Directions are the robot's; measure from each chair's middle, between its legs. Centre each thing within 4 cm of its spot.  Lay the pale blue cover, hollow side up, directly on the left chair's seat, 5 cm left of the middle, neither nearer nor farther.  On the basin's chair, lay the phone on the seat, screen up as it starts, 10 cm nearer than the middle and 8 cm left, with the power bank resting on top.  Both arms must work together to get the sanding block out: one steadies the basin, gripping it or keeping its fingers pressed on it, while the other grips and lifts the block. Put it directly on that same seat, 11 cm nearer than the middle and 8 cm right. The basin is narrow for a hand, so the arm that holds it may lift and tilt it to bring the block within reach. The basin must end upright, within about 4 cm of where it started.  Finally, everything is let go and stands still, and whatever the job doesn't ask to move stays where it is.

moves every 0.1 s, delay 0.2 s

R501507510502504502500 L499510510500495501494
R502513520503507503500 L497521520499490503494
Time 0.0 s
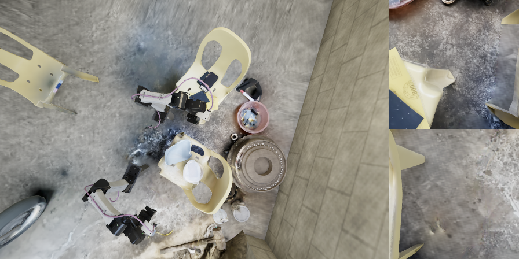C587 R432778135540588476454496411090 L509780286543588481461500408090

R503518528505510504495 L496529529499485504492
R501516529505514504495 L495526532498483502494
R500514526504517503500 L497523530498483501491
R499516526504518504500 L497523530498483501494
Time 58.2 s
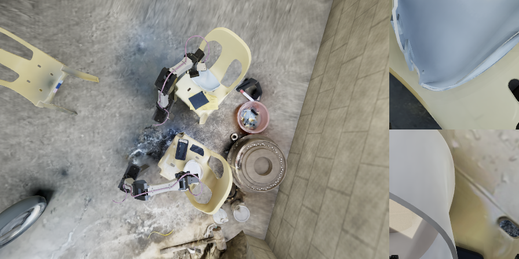C587 R476839186491599495403490480054 L497840374505600504522503403059

R502522497 L494493458497514494500
R502519497 L493494457496514494500
R502518498 L493493457496514494500
R502516498 L492494456496514494500
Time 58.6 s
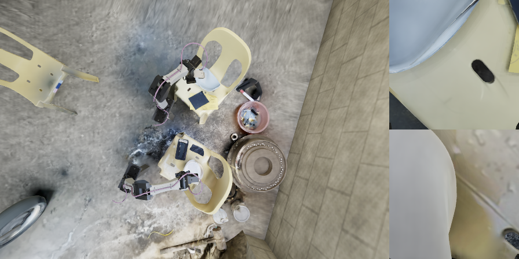C587 R475845186491599495403490480054 L494835361511599503510502401059

R501515498 L491494455495514495500
R500511498 L493498467495510497500
R500510498 L494499469494509498500
R500509498 L494502470494508499500
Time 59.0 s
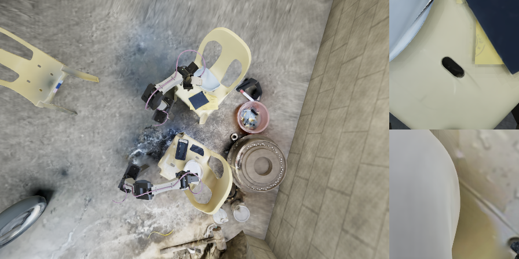C587 R476849186492600495403491480054 L491830350518598503497503400059

R500510498 L492502468494509499500
R499509498 L494502475494507499500
R499507498 L495502479495506499500
R498505497 L496504480495505500500
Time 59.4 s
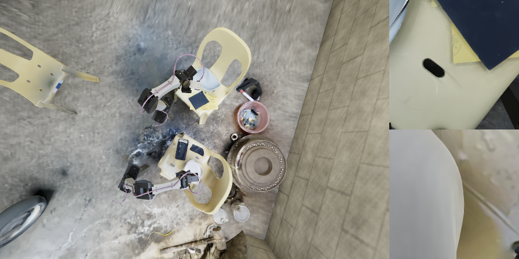C587 R476850186492600495402492479054 L490828343521598501490503401059

R498505497 L495504479495505500500
R498505498 L495504481495505500500
R498505498 L495504483495504500500
R499503499 L496505483494504500500
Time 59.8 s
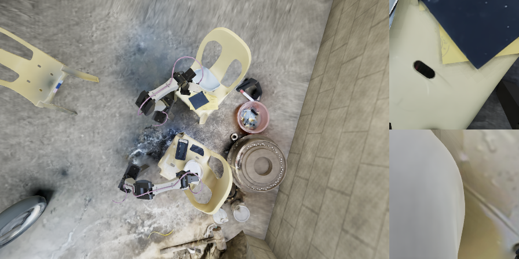C587 R476851186492600495402492479054 L489827339522597500486503401059

L496505483494505500500
L497505484495505500500
L497506486495504500500
L498506489495503501500
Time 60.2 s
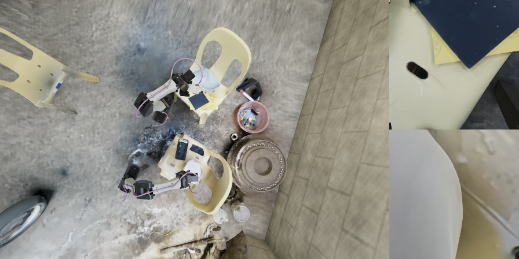C587 R476851185492600495403492479054 L488826336523597499484503401059

L498507491495502501500
L499507492495502501500
L499507492495502501500
L499507492495502501500
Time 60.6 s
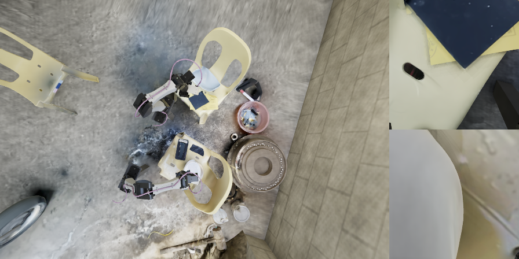C587 R476852185493600495403492479054 L488826335524597499483503402059

L499506494496502501500
L500505496497501501500
L500504498
L500502499
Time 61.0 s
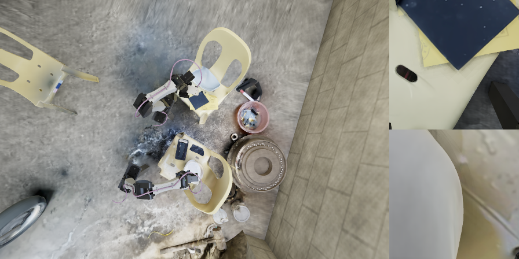C587 R476852185493600495403492479054 L488826333524597496481500402059

hold
hold
hold
R499500500500500500460
R499500500500500500460
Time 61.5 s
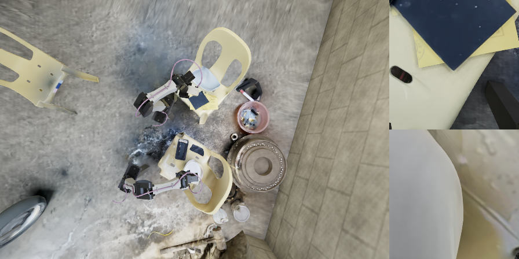C587 R476852185493600495403492479054 L487827333523597494481498402059

R500500500500500500464
R500499500500500500484
R497499500500500502493
R497499500500500502493
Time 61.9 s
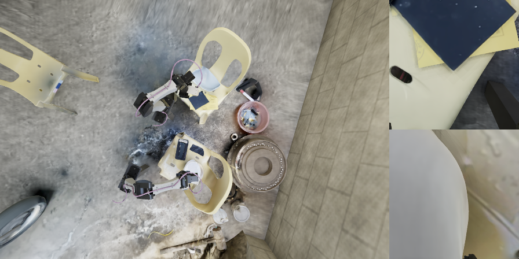C587 R476852185494600495403493478008 L487827333523597494481498402059

R497499500501500501493
R497499500 L498498487495498499500
R497499500 L495496473490495497500
R496488500 L493494460485493496500
R496476500 L491492454483491495500
R495465500 L491491453481490495500
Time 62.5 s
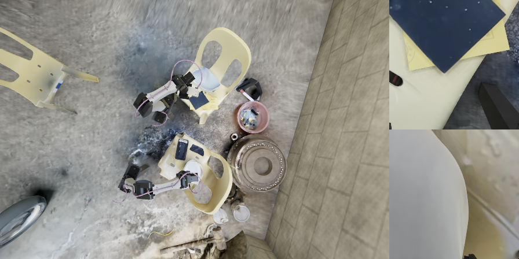C587 R476852185494600495403493478008 L487827329524597490482494402059

R494454501 L491492453480490496500
R499444501 L491492452479489496500
R508437502501501494493 L492492452479489496500
R518442503501500489493 L492492452479489496500
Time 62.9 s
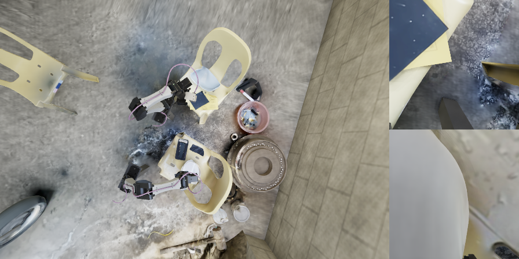C587 R471850185484599494404483478008 L485825315530592477487480403059

R525449504501500484493 L493491453478489496500
R527458504502500483493 L494491454478489497500
R525460504502500483493 L494491456478488497500
R525460504501500483493 L498492470484490498500
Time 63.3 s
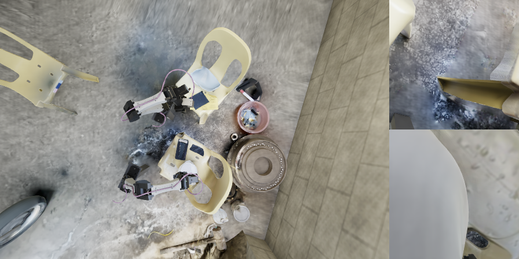C587 R468844184477597494405477479008 L482823300537585463492464407059

R526460504501500483493 L500492474485489498500
R525461504502500483493 L503492477486490498500
R522465503501500484493 L502494477487491497500
R516473503501500488493 L503493484490492497500
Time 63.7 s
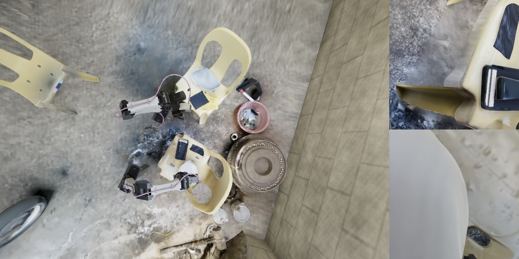C587 R470842184480598494405479479008 L479821289541578453497450413059

R511485502501500492493 L506493488491491498500
R508496501501501496493 L506493490492492497500
R504503500 L506494491494493497500
R502504501 L507494494495493496500
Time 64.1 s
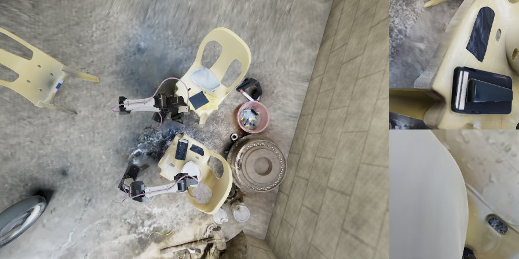C587 R474834185491599495403490479008 L478820283543573447500441419059

R501504501 L508495495496493496500
R501504501 L508495496497493496500
R501504501 L508495495497493496500
R501504501 L509494498498493496500
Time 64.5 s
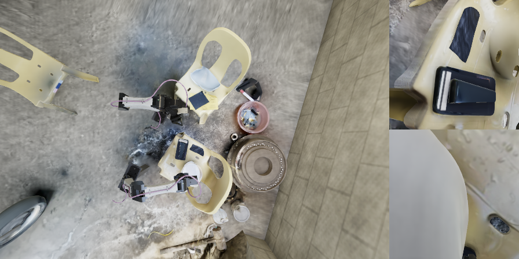C587 R474834185491599495403490479008 L477819279544570444501437423059

R501504500 L510495501499493495500
R501504500 L511494504499494495500
R500504500 L510495504500495495500
R499503500 L510495504500496495500
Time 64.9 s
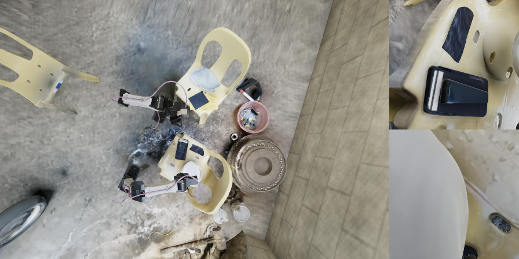C587 R474834185492600496403491479008 L477819277545568443503435424059

R499503500 L509495503500497495500
R498503500 L508496503500497496500
R499503500 L505497502500498497500
R499503500 L503498502
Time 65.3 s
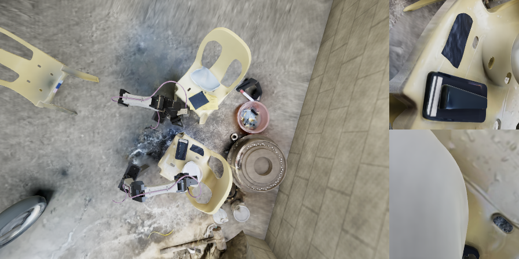C587 R474834185492600496403491479008 L478818277548567443503434425059

R499503500
R499503500
R499503499
R499503500
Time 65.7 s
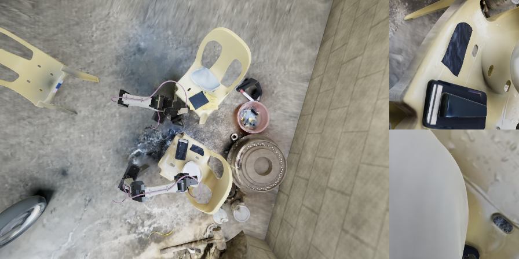C587 R474834185492600496403491479008 L479818278550566445503434425059

R501496502494494499493 L498499491499500499500
R504488504488489496493 L498498484497499499500
R507480505483485494493 L497497477494498498500
R510473506481482492493 L502496479493493499500
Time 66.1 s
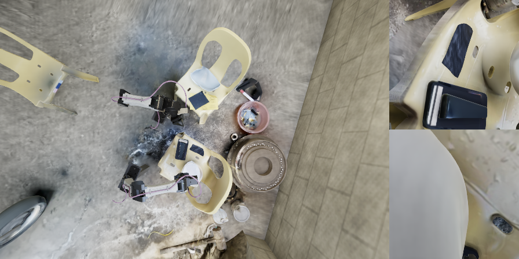C587 R474834185492599494403491478008 L479818277550566444502434425059

R512466503480481490493 L505494480492489499500
R515459497478481488493 L507492480491487499500
R517450490477482486493 L509491478490486498494
R519442486476482483493 L510491477490486498494
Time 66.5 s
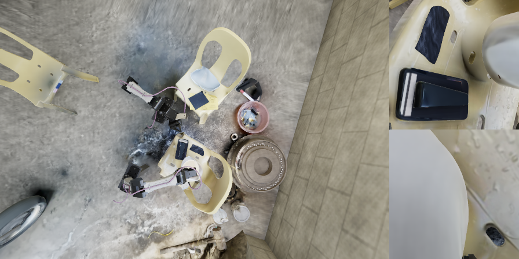C587 R474833190495598480408488463008 L475818267547562438498430428059

R519439483476484479493 L510491474490485498494
R519437482476485474493 L510490472489485497500
R519439481476487471493 L509489471488486496500
R518444480475488470493 L510487471486486496500
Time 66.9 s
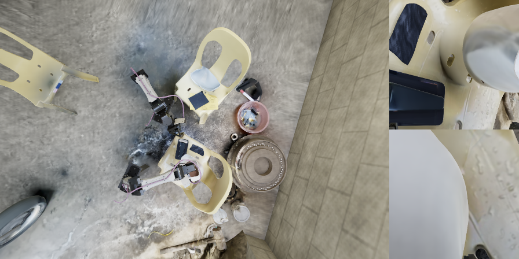C587 R475828190506594466416486447008 L474817258550558436500426433052

R521446479475489470493 L509485470486486496495
R524444479475490468493 L507484468485487496495
R528439479476490465493 L505484466485489496495
R531432480477491462493 L505483466484489496500
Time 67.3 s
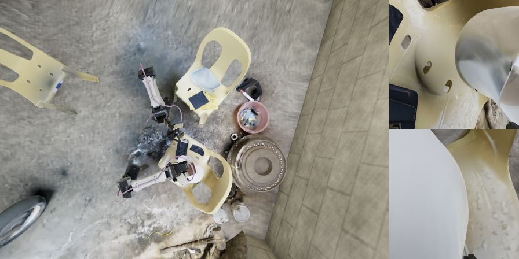C587 R474823188525586456425488435008 L474816248556552435503421439048

R531434483482496464493 L506483477487491496500
R533429484483497462493 L504482476486492496500
R531435487487501465493 L504481485488493497500
R529432486486499462493 L501483478488494497500
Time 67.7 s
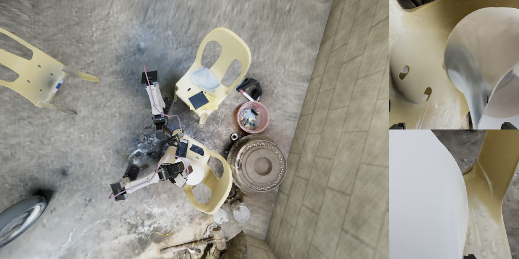C587 R474819184541576450436486425008 L474816239561546435505416445045

R528427485485498460493 L501484473489494497495
R526429486488501461493 L501484477490495498495
R526429488493505463493 L501482484491496498500
R528430490498509464493 L502480492491496499500
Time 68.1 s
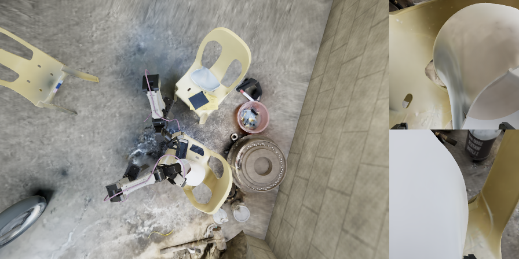C587 R475818182554567449445482418008 L474815234565540435505413451042

R527425488496506460493 L500483483491496498500
R523428488497507461493 L499486484493497498500
R521430488498508463493 L499488487495497499500
R521431490501510465493 L501487494495498499500
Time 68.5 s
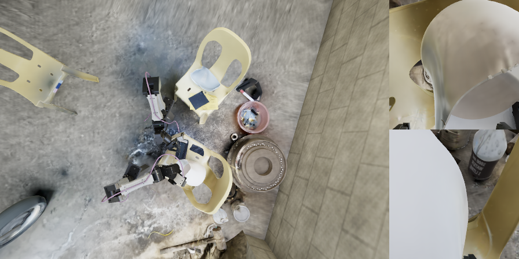C587 R477816181561561449450480416008 L474813230567536435505410456041

R522427489500505461494 L500486485493497499500
R521427489501506460494 L499488485494497499500
R520428489502507461494 L499490487495497499500
R521427492504509463494 L500489493496498499500
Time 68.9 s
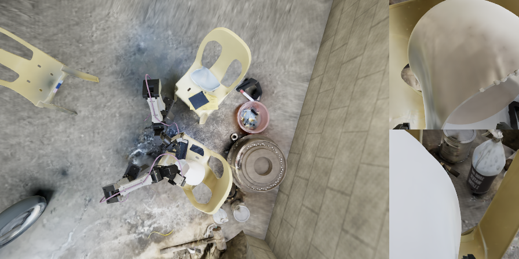C587 R477815180565556449453476415007 L474812228568533434505409458041

R521428494506510463494 L500490496496498499500
R519429494507511464494 L500492496497498499500
R519423490503506459494 L498491485495497499500
R519426490503506460494 L498493485496498499500
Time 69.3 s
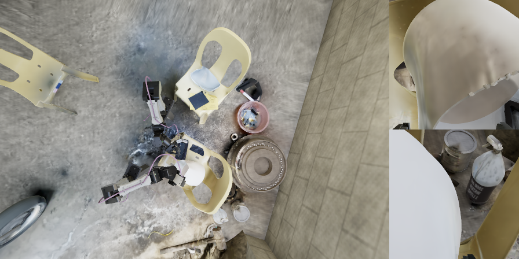C587 R478814179568553449455475414007 L474811226568532434505408461041

R519425488500502457494 L497493478494497498500
R519426487498500457494 L498492476492496498500
R516427485496497455494 L497491468490496498493
R515423485495495453494 L497489466488495498493
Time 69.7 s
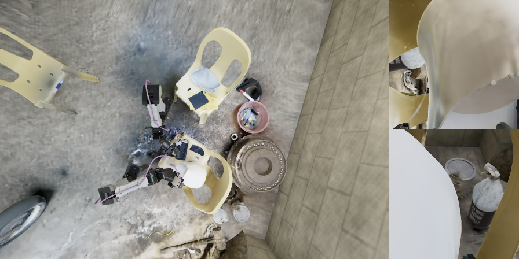C587 R479807177576541449453479414007 L473810221570528435504407464041

R515424492499495456494 L498489477490496498494
R515424499502495458494 L500490489493497499500
R514426504505495460494 L501492498496498499500
R512422501504493456494 L500494488495498499500
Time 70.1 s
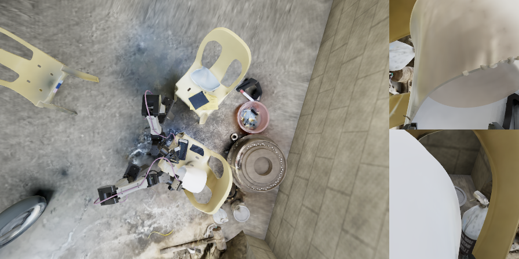C587 R480806171580528447453475415007 L472809212573522435503404471033

R509420496501491453494 L499494477493497498500
R507425496502492456494 L499496479494498498500
R505423496501492455494 L500497477493497498500
R504422498500490454494 L503494476491496497500
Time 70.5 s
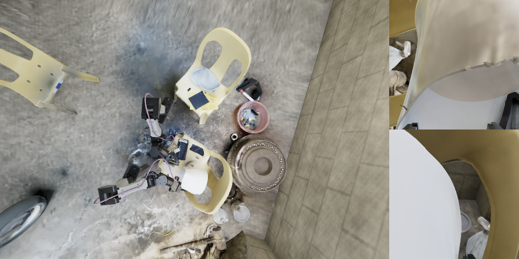C587 R482801169585517450455477414007 L472807208575517436503403477032

R504423500500489454494 L505493471489495496500
R502425501499488454494 L506495474489496496500
R499427502499489456494 L507494480490496496500
R497429504500490459494 L506493488493497497500
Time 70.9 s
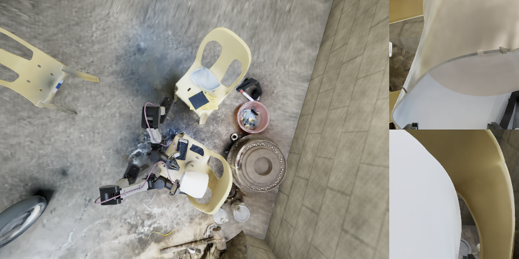C587 R484797166588505453455479413007 L473807200578510438502401486032

R494429506500490460494 L506494490494497497500
R493430508501490461494 L507496492495497497500
R492431508501490461494 L508501491496498497500
R491434507501491462494 L509503492497498498500
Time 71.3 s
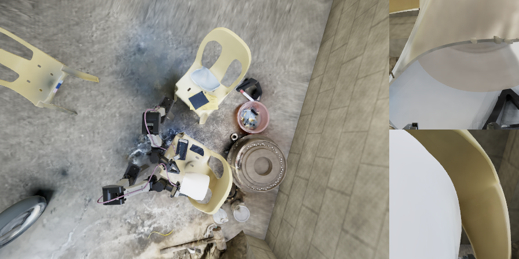C587 R485794163589497455456481413007 L474805195579502439500400496032

R490436506500491463494 L509501492498498498500
R489437506500491464494 L508500491497498498500
R488437506500491465494 L507501492498498498500
R487438508501492466494 L506504495
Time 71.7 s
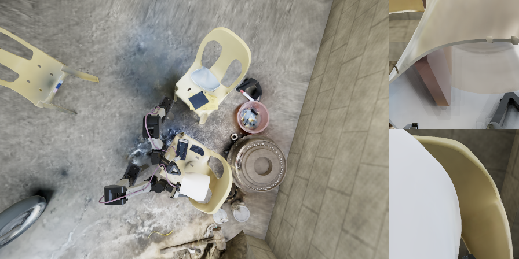C587 R487792163590491458457482412007 L476804193581498441498400501032

R487439509501492466494 L504505497
R487441509501492467494 L503504498
R487442509501493468494 L503505498503500498500
R486443509501493469494 L503507498503501498500
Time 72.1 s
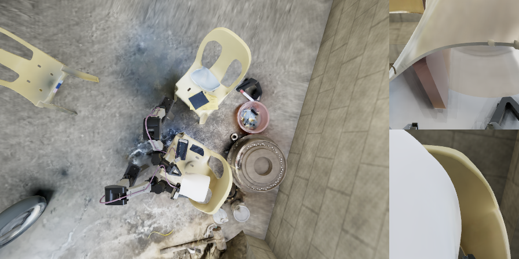C587 R487791162590488459457483411007 L477804191582495443498400505032

R485443508502494469494 L503507498504501499500
R484443506502495470494 L502506498503501499500
R483443503502497470494 L500504498
R482444501502499471494 L499503498
